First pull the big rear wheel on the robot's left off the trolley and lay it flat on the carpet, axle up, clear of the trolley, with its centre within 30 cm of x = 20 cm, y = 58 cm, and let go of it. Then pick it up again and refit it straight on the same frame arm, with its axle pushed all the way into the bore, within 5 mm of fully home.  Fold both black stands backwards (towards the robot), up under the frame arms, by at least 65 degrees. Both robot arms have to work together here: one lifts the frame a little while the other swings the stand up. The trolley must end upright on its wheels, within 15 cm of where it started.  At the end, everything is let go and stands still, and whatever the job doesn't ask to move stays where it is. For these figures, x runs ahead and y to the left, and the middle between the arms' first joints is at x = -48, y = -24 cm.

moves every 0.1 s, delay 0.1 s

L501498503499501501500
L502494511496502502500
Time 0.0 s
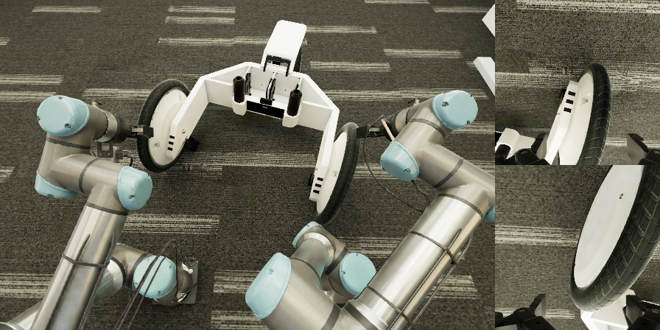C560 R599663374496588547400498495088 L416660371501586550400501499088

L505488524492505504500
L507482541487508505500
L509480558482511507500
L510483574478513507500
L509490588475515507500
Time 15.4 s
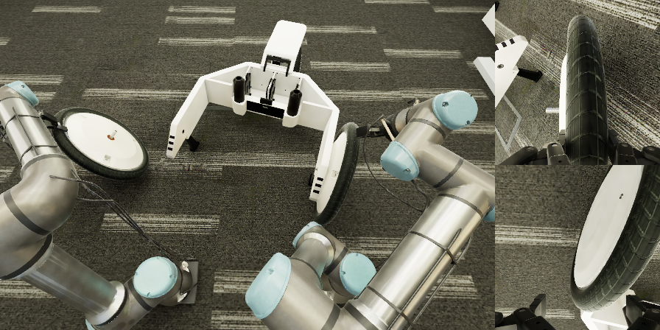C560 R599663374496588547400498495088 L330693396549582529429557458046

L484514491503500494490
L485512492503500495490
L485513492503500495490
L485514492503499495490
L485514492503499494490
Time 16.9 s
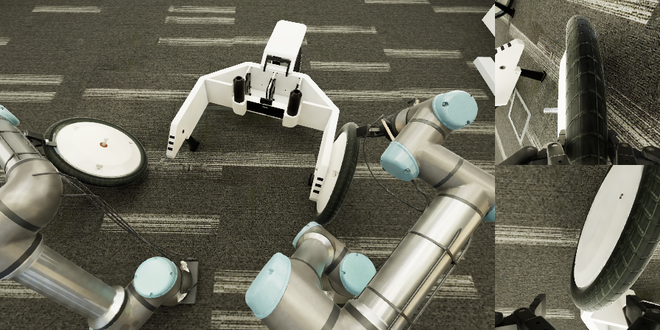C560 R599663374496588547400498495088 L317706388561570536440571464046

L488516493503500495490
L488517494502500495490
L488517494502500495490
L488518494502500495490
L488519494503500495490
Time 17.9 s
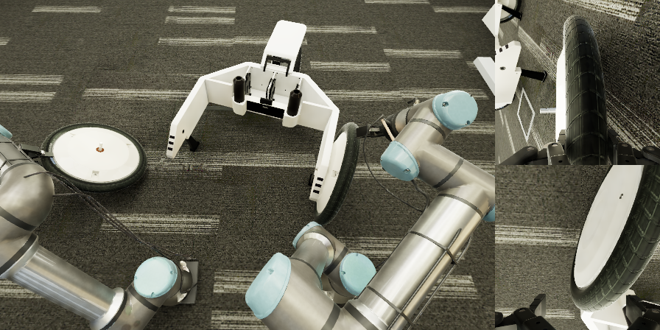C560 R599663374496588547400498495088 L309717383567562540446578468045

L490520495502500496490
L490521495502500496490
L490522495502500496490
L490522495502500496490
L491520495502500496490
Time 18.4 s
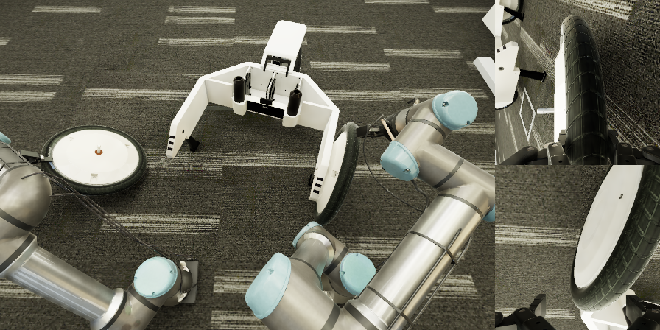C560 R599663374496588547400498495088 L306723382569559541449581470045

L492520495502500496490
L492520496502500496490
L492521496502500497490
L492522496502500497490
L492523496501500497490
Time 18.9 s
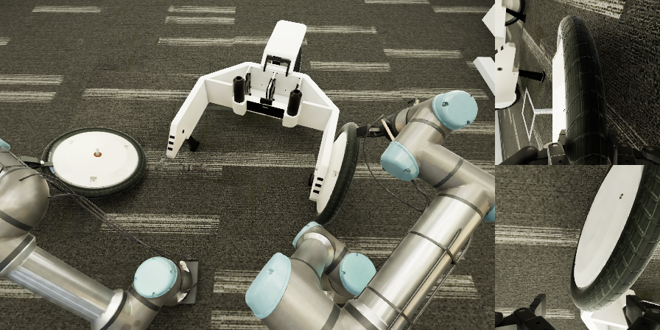C560 R599663374496588547400498495088 L303729380572556542452583472045

L492523496501500497490
L493521496501499497490
L494521497501499497490
L494521497
L494522497
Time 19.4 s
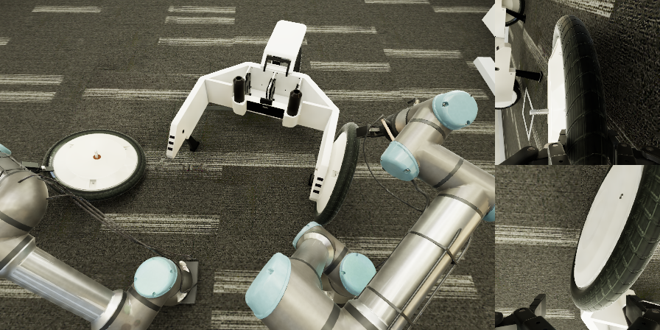C560 R599663374496588547400498495088 L301735378573553543454585473045

L494523497501500498490
L494524497
L494524497
L495522498501500498490
L495522498
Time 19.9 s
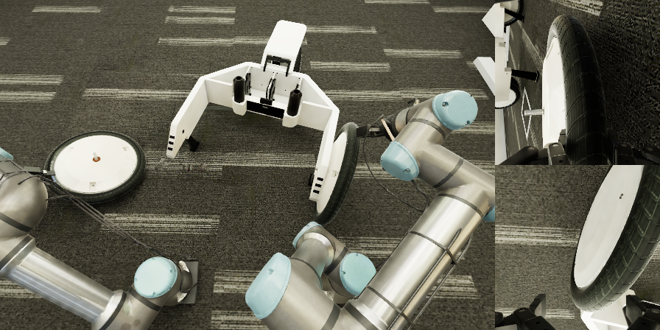C560 R599663374496588547400498495088 L299742377574552544455585473045

L495522498
L496522498
L496521498
L497519499
L497518499
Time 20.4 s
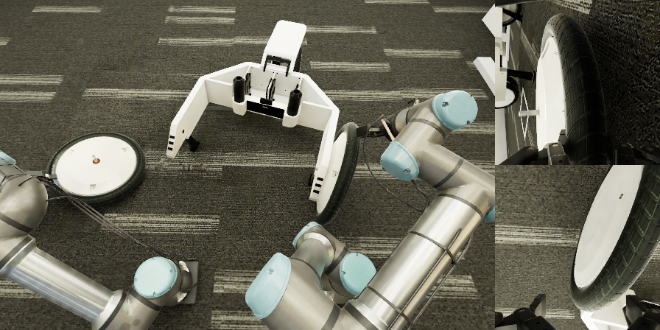C560 R599663374496588547400498495088 L297748376574551544456586474045

L498517499
L498516499
L498514499
L499512500501500499490
L499511500
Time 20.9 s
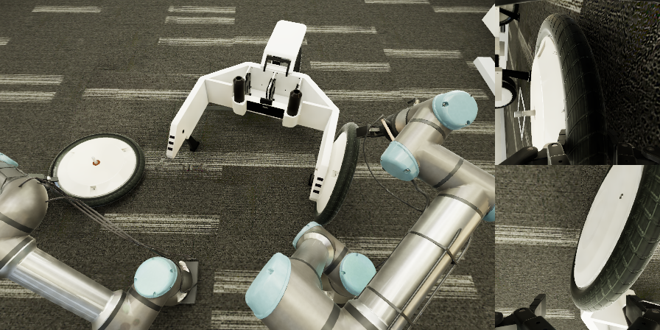C560 R599663374496588547400498495088 L296752376574551544456586474046

L499510500
L499510500
L500509500
L500508500
L500507500
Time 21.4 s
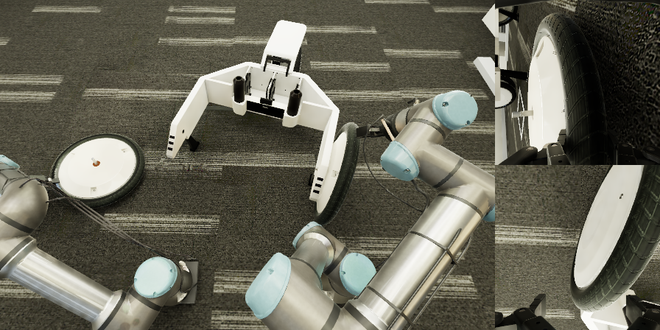C560 R599663374496588547400498495088 L296755375574550544457587475046

L500507500
L500506500
L500506500
L500506500
L500506500
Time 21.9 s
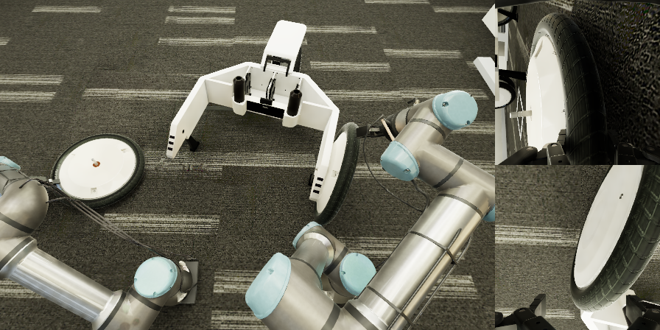C560 R599663374496588547400498495088 L296757375574550545457587475046

L500505501
L500505501
L500505501
L500505500
L500505500
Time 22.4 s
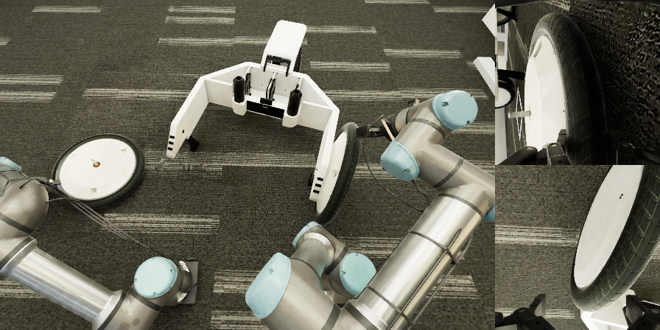C560 R599663374496588547400498495088 L295758375574550545457587475046

L500505500
L500505500
L500504500
L500503500
L500502500
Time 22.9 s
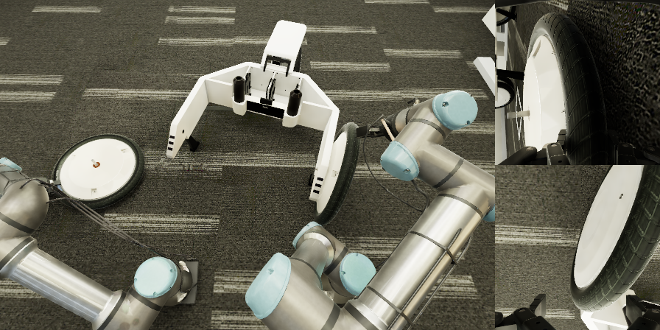C560 R599663374496588547400498495088 L295759375574550545457587475047

hold
L502498501500500500518
L504494502500500500518
L501492501500500500518
L499490499499500500518
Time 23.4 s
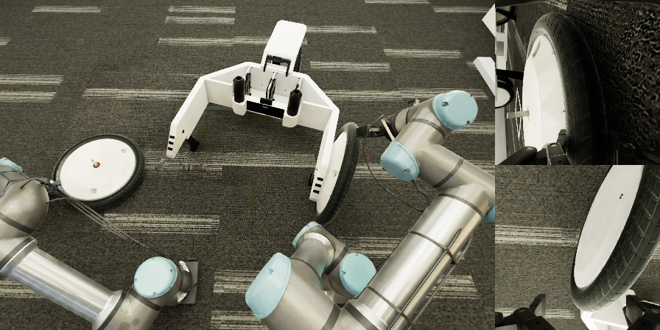C560 R599663374496588547400498495088 L295759375574550545457587475047

L496490498499500499518
L494489497500500500506
L489488495499500502500
L487489493498500504500
L484489491496500506500
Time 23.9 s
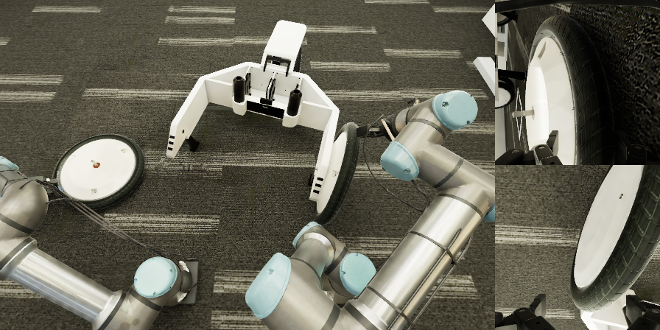C560 R599663374496588547400498495088 L294757374574551544457586474065

L484488491496500507500
L487489493497500506500
L491491496498500505500
L495494498499500503500
L497495499
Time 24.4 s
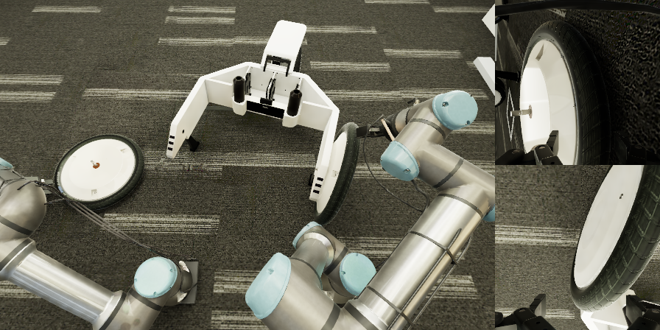C560 R599663374496588547400498495088 L290755372571556542452583471065

L498496500
L499496500
L500497500
L500497500
hold
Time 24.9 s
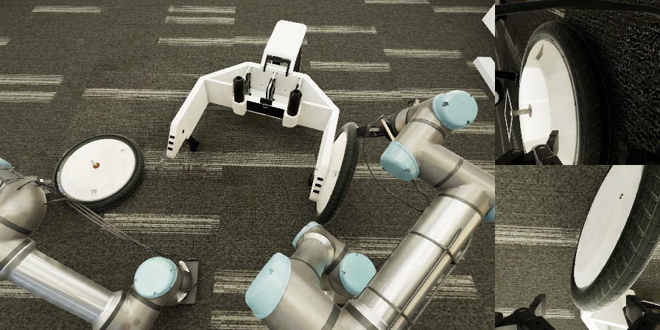C560 R599663374496588547400498495088 L289754372571557542451582471065

hold
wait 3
L502505502499500501500
L504508503
L506510504498500502500
L505509505
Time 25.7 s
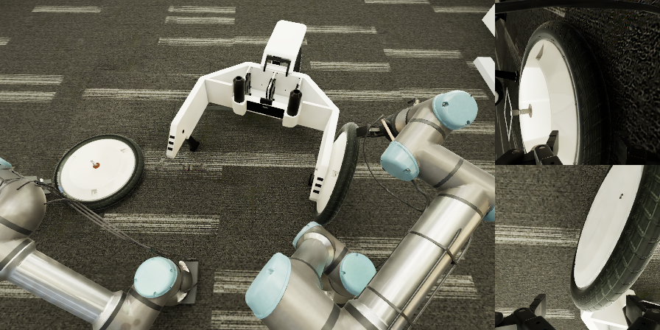C560 R599663374496588547400498495088 L290754372570558542450582471065

L506509505498500503500
L505508505499500503500
L505508505499500503500
L505508504
L505507504
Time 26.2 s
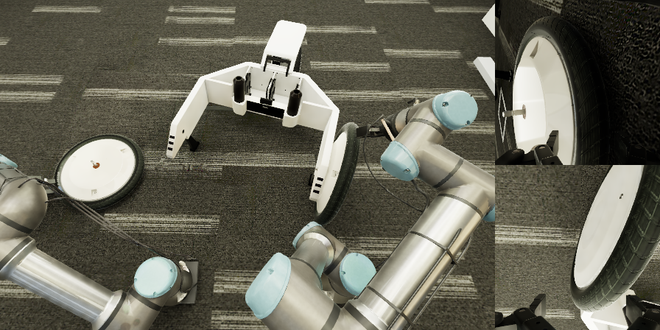C560 R599663374496588547400498495088 L291757373569560541449580469065

L505506504
L505505504
L505505504
L505504503
L505503503
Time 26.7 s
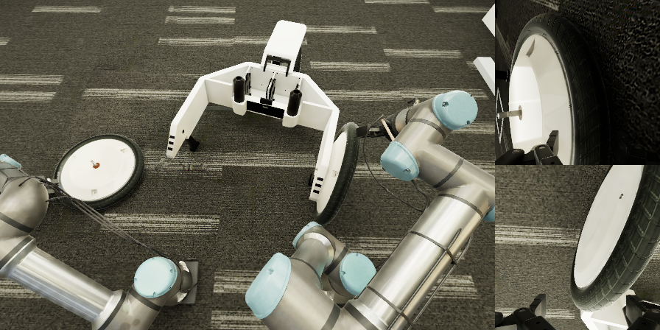C560 R599663374496588547400498495088 L293759374568561541448579469065

L504503503
L504502503
L503502503
L503502503
L503502503
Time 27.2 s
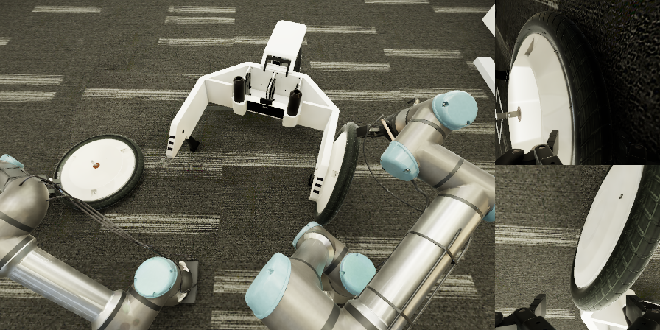C560 R599663374496588547400498495088 L294759375568561541448579469065

L503502503
L503502502
L504502502
L503502502
L503502502
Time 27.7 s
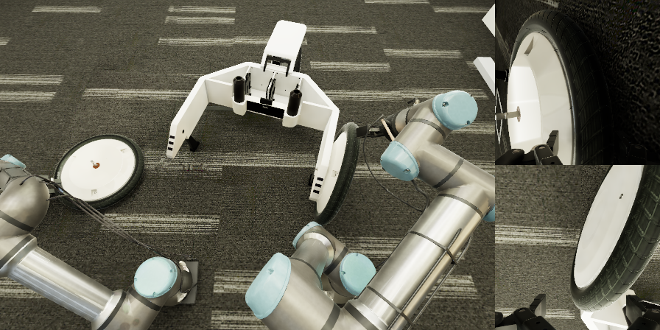C560 R599663374496588547400498495088 L295760375568561541448579469065

L503502502
L503502503
L502501502
L502501502
hold
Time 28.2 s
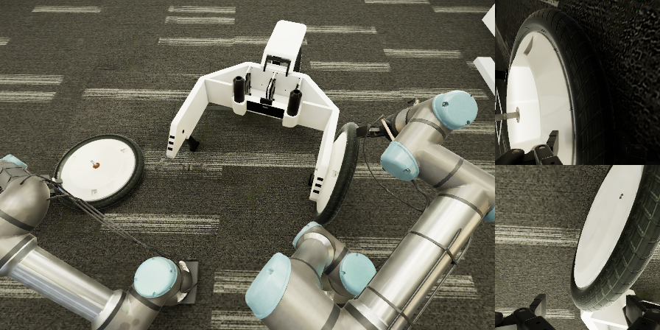C560 R599663374496588547400498495088 L295760376568561541448579469065

hold
hold
hold
hold
L500500500499500501460
L500500500499500501460
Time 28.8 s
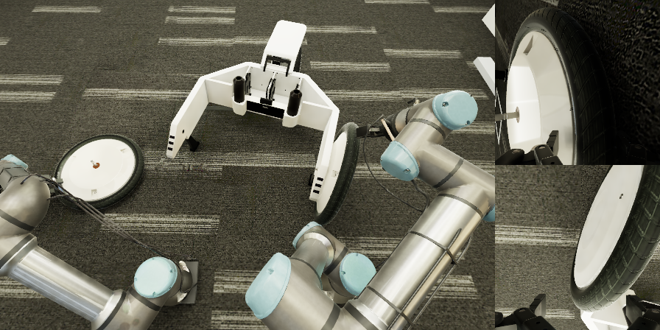C560 R599663374496588547400498495088 L296761376568561541448579469064

L500500500499500500460
hold
L500499500500500500460
L500499500500500500460
L500499501500500500460
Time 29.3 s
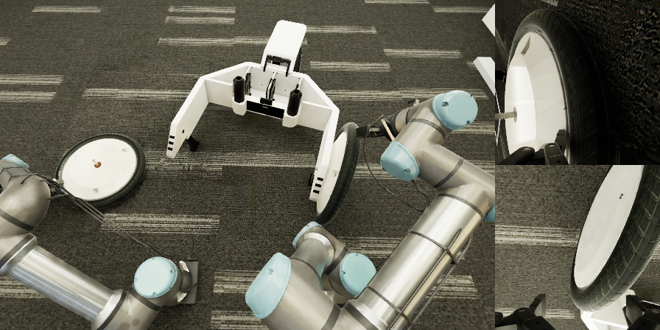C560 R599663374496588547400498495088 L296761376568562540447579468050

L500499501500500500460
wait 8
L500494501499500502490
L501488501499500503490
L502483501498500505490
L503479501497500506490
L503477501497500506490
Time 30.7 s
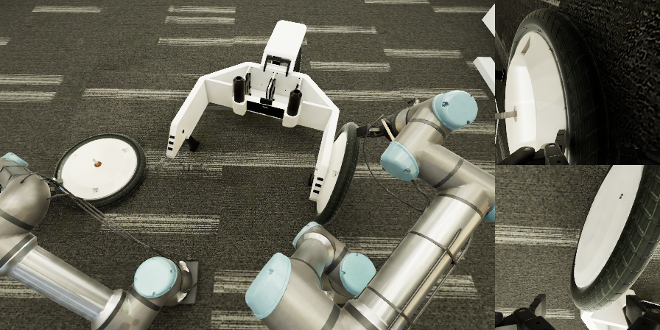C560 R599663374496588547400498495088 L296759376566564539445577467050

L503476502496500506490
L502479501497500505490
L503479502497500506490
L503478502497500506490
L504477502497500506490
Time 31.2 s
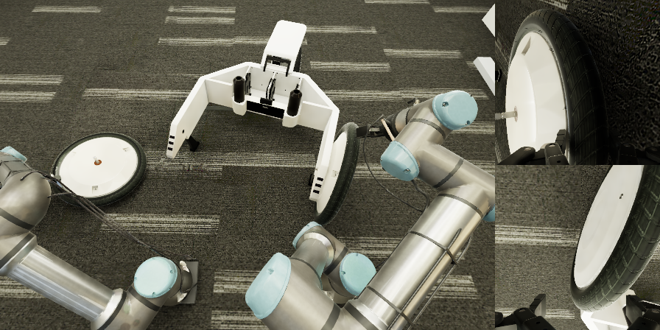C560 R599663374496588547400498495088 L297752377562569537441572465049

L504477502496500507490
L505476502496500507490
L505476503496500507490
L504480502497500506490
L504480503497500506490
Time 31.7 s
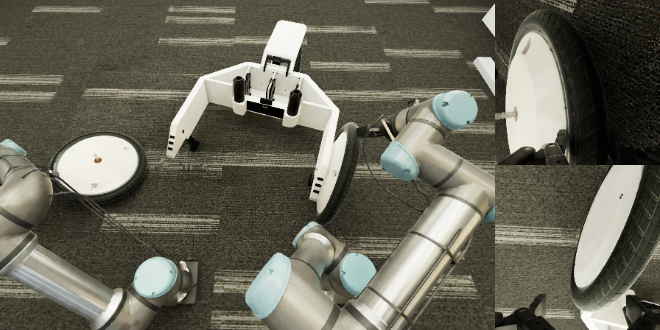C560 R599663374496588547400498495088 L298745377557575534436567462049

L505480503497500506490
L506479503497500506490
L506477503497500506490
L507477503496500506490
L507476504496500506490
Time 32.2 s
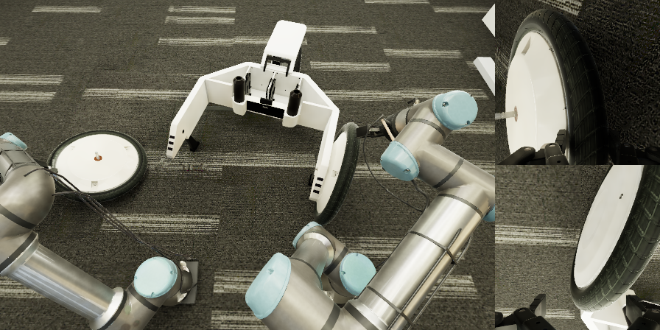C560 R599663374496588547400498495088 L299739378552579531432561460049

L506479503497500506490
L506480504497500506490
L507480504497500506490
L507479504497500506490
L508478504496500506490
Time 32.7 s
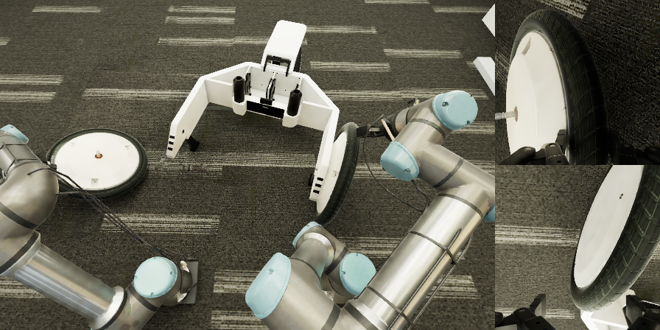C560 R599663374496588547400498495088 L301733380547583528428555457049

L508478505496500506490
L509478505496500507490
L508480504497500506490
L508480504497500506490
L509480505497500506490
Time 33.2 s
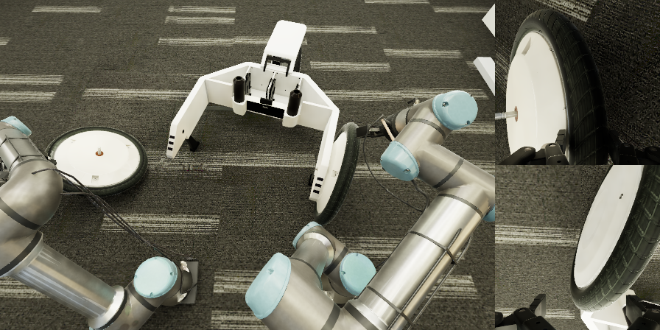C560 R599663374496588547400498495088 L304726381542587525425549455049

L509480505497500506490
L510479505497500506490
L510479506496500507490
L511479506496500507490
L510481505497500506490
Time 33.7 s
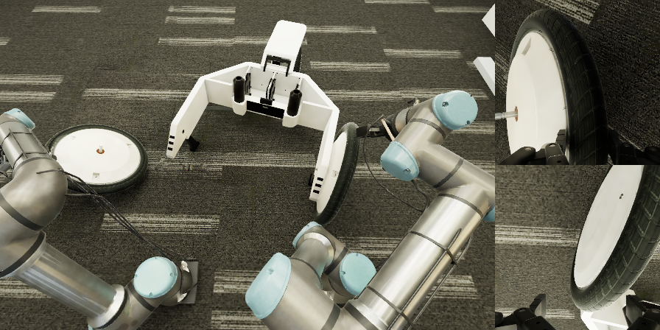C560 R599663374496588547400498495088 L307720383536591521422542454049

L510481505497500506490
L510482505497500506490
L511481506497500506490
L511480506496500506490
L512480507496500506490
